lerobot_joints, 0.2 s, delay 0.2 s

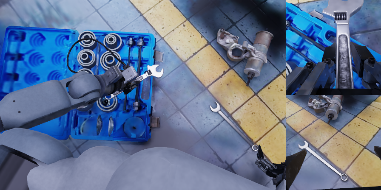R joints -121 49 44 114 32 -3 -7, 300 -341 236, 78 20 -59, 26 -97 2, 101. L joints 74 -34 5 -106 -38 24 -1, 365 189 153, 51 -37 -78, -60 -80 -1, 21. Camera 94 58 1203, 20 9 -98, 39 -92 0
{"right_j1.pos": -120.8, "right_j2.pos": 49.4, "right_j3.pos": 43.6, "right_j4.pos": 114.0, "right_j5.pos": 31.9, "right_j6.pos": -2.9, "right_j7.pos": -6.6, "right_grip.pos": 100, "left_j1.pos": 74.0, "left_j2.pos": -34.5, "left_j3.pos": 4.7, "left_j4.pos": -106.1, "left_j5.pos": -37.7, "left_j6.pos": 24.0, "left_j7.pos": -1.1, "left_grip.pos": 21}

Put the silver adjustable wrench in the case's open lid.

{"right_j1.pos": -120.8, "right_j2.pos": 49.4, "right_j3.pos": 43.6, "right_j4.pos": 114.0, "right_j5.pos": 31.9, "right_j6.pos": -2.9, "right_j7.pos": -6.6, "right_grip.pos": 100, "left_j1.pos": 82.0, "left_j2.pos": -26.7, "left_j3.pos": 0.5, "left_j4.pos": -106.5, "left_j5.pos": -44.6, "left_j6.pos": 15.5, "left_j7.pos": -3.2, "left_grip.pos": 0}
